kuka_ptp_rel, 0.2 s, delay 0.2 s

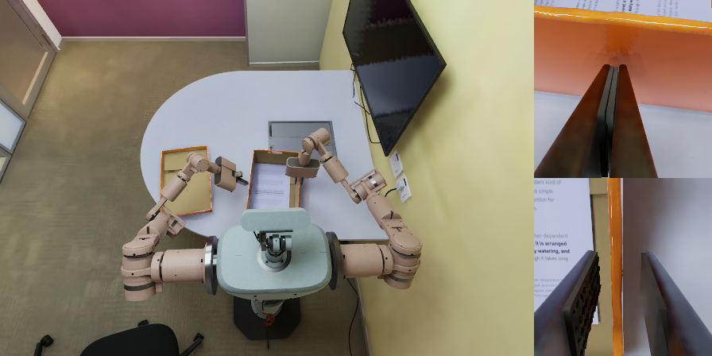R joints -37 89 52 -65 32 108 41, 485 -166 129, 0 1 -100, -10 -100 -1, 23. L joints -122 -84 131 -84 -55 76 48, 488 105 118, 1 -64 -76, -100 -2 0, 0. Camera -176 35 1413, 47 -3 -88, -3 -100 1

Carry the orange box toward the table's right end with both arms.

R: PTP_REL {A1 -0.11, A2 -0.15, A3 -0.02, A4 0.03, A5 0.01, A6 -0.21, A7 -0.17}
R: GRIP(0.0)
L: PTP_REL {A1 0.04, A2 -0.12, A3 0.12, A4 -0.10, A5 0.13, A6 -0.03, A7 -0.21}
